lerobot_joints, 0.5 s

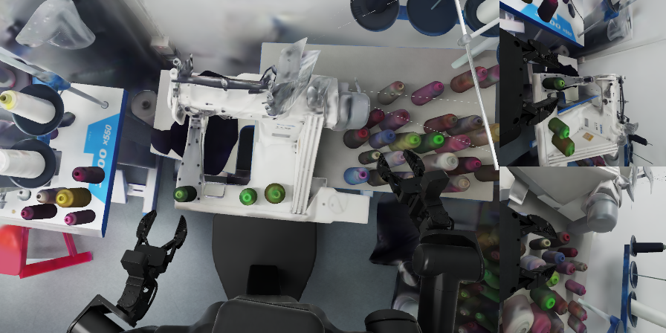R joints 33 -28 -29 -132 -30 47 15, 394 -389 278, 79 14 -59, 17 -99 0, 67. L joints 105 42 34 -158 38 -1 21, 210 275 346, 80 -14 -59, -17 -99 0, 75. Camera 296 3 1202, 7 5 -100, 1 -100 -5
{"right_j1.pos": 32.7, "right_j2.pos": -27.6, "right_j3.pos": -29.3, "right_j4.pos": -131.9, "right_j5.pos": -30.4, "right_j6.pos": 47.2, "right_j7.pos": 15.4, "right_grip.pos": 63, "left_j1.pos": 105.0, "left_j2.pos": 41.9, "left_j3.pos": 33.8, "left_j4.pos": -158.3, "left_j5.pos": 37.8, "left_j6.pos": -1.3, "left_j7.pos": 20.5, "left_grip.pos": 71}

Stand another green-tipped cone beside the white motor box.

{"right_j1.pos": 19.5, "right_j2.pos": -25.8, "right_j3.pos": -30.7, "right_j4.pos": -121.8, "right_j5.pos": -30.5, "right_j6.pos": 53.2, "right_j7.pos": 9.0, "right_grip.pos": 62, "left_j1.pos": 105.0, "left_j2.pos": 41.9, "left_j3.pos": 33.8, "left_j4.pos": -158.3, "left_j5.pos": 37.8, "left_j6.pos": -1.3, "left_j7.pos": 20.5, "left_grip.pos": 72}
